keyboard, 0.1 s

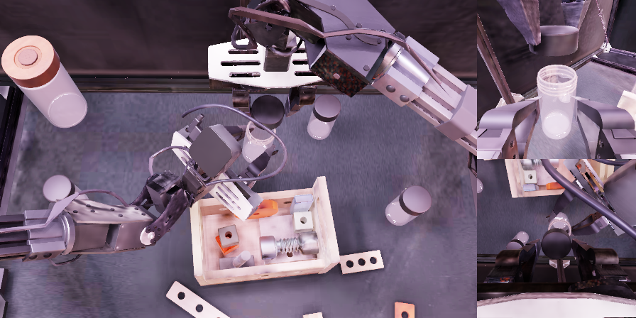R 37 523 277, -4 100 0, -100 -4 -4, 43. L 27 610 268, 68 25 68, 70 5 -71, 36. Camera 752, 0 93 36, 100 0 0

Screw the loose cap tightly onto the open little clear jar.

R> r1 x43 L> x36
